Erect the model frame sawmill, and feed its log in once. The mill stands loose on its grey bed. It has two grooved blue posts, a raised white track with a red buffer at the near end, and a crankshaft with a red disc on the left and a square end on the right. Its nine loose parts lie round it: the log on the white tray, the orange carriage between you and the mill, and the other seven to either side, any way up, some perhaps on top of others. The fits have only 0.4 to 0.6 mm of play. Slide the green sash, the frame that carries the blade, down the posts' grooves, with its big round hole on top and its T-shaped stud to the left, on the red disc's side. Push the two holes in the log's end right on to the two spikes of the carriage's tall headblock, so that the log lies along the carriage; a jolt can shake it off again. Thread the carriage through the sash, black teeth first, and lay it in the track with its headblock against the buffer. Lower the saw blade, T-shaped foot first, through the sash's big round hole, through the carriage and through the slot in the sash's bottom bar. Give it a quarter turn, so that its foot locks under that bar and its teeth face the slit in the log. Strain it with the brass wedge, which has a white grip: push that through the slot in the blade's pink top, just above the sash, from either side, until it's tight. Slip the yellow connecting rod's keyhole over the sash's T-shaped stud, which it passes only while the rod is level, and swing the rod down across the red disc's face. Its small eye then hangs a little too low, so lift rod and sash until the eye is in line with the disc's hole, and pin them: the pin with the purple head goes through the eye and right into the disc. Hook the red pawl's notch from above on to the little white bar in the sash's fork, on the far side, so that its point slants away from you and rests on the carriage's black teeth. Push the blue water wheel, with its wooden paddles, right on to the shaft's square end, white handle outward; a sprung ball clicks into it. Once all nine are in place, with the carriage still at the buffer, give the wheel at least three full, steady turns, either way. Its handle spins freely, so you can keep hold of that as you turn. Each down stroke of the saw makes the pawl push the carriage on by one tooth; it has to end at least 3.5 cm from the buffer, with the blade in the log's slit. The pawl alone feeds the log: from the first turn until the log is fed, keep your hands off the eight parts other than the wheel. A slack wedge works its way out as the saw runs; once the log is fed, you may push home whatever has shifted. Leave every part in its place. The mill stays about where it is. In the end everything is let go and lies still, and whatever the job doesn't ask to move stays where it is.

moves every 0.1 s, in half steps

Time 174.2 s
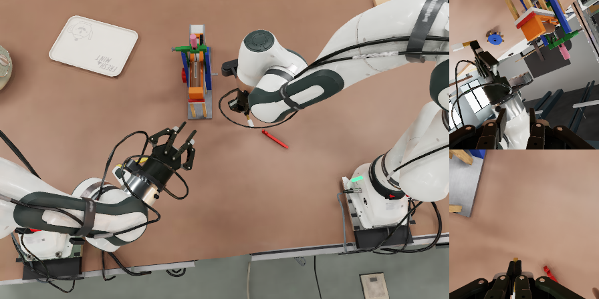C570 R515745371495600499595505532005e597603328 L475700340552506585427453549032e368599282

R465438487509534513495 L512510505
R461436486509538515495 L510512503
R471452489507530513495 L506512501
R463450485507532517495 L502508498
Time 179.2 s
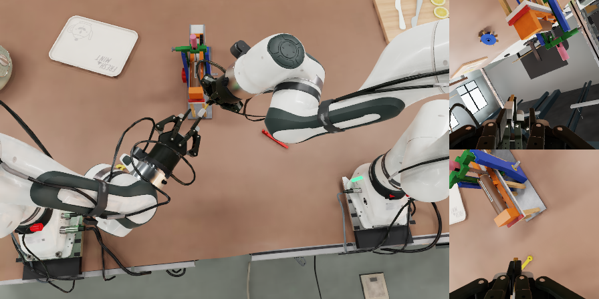C570 R488703360457588519574547451005e617599315 L478700349550506586426452547032e372599287

R493498491 L533516513
R493498489 L533516513
R493498491 L533514513
R493498491 L533514513
R493498491 L533514513
R493498491 L533514513
R493496491 L533514513
R493496491 L533514513498504500468
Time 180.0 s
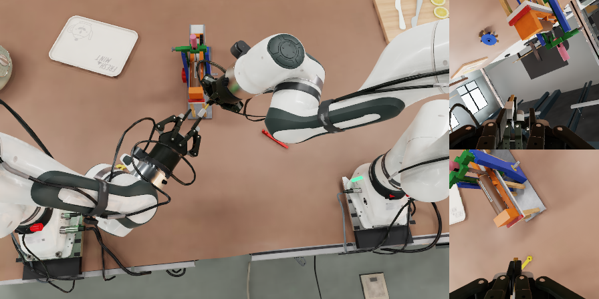C570 R488704360457588519574547451005e617599315 L478700349551506586426452547032e372599287

R493496491 L533514513498504500468
R493498491 L531514513498502500470
R493500489 L526510518498500500487
R493500489 L522510520
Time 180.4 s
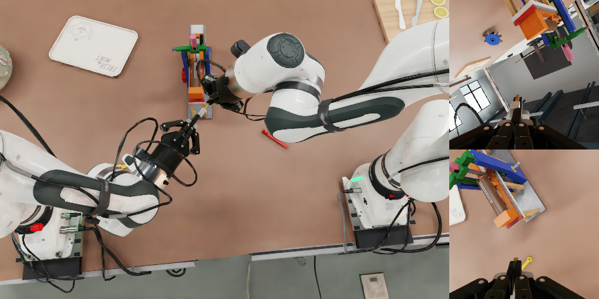C570 R488704360457588519574546451005e617599315 L480701348552507585427452549000e373599288

R491498487 L518508518
R489496485 L517506516
R487494485 L515504513
R487494485 L515504513
R487494485 L515504513
R487494485 L515504513
R487494485 L515504513
R487494485 L515504513
R487494485 L515504513
R487494485 L515504513
R487494485 L515504513
R487494485 L515504513
R487494485 L515504513
R487494485 L515504513
R487494485 L511504507
R487494485 L508504503
R487494485 L504502496
R487494485 L501502490
R487494485 L501502490
R487494485 L497502484
R487494485 L494502479
R487494485 L492500477
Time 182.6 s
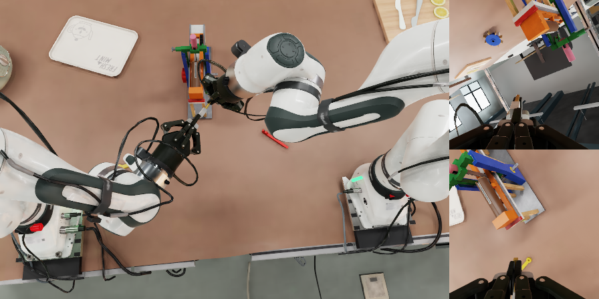C570 R489704360458588519574546451005e617599315 L480702348552508585427453549000e374599289

R487494485 L490500473
R487492487 L487498471
R487492491 L485498471
R489492493 L486498475502500500540
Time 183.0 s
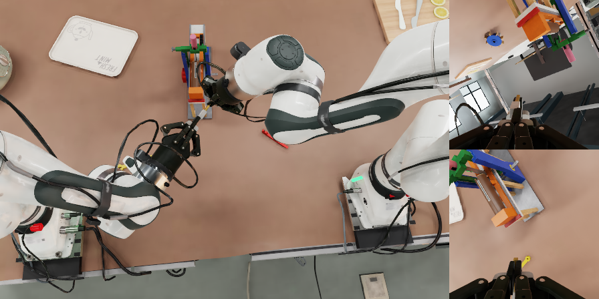C570 R488704359458589519574546452005e617599315 L480702347552508585426453549001e374599288

R488492495 L486498479502500500540
R490492497 L486498481504500500540
R490492499 L485498483504500500526
R497498506 L485498483504500500512
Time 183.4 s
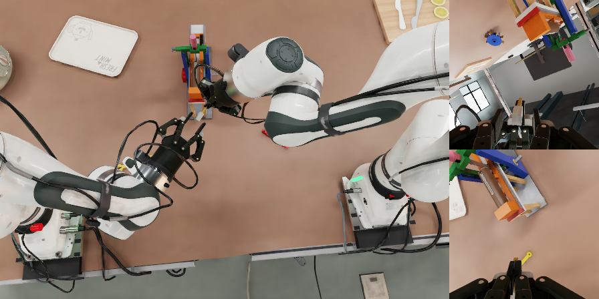C570 R486703357456588518574547453005e617599314 L480702347552508585426453549042e374599288

R505504514 L485500483
R509506517 L487498483
R509506515 L491498489
R507506511 L494496495
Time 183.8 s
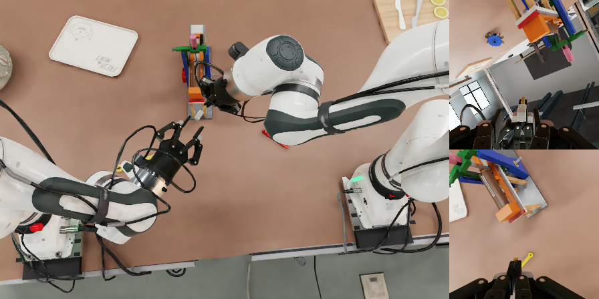C570 R486702358456588519574548452005e617599315 L479702344552507585427452548042e373599287

R505506507 L498494502
R504506502 L500494504
R504504500
R502502500
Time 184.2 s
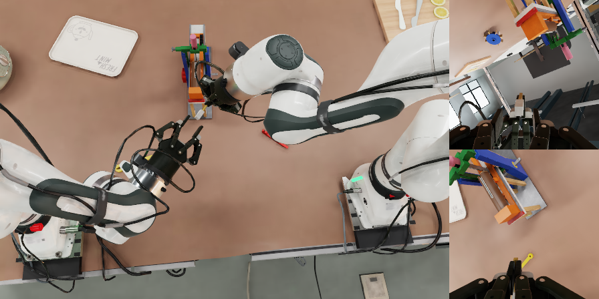C570 R487703358456588519574547451005e617599315 L478701344552506585426452548042e373599286

hold
L500504502
L500506502
L500504502
L502504500
L502504500
L502504500
L502504500
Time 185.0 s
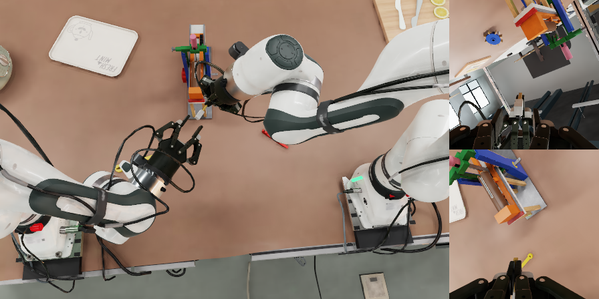C570 R487703358456588519574547452005e617599315 L478701344552506585426452548042e373599286

L502504500
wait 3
L505502507
L507502513
L511502517
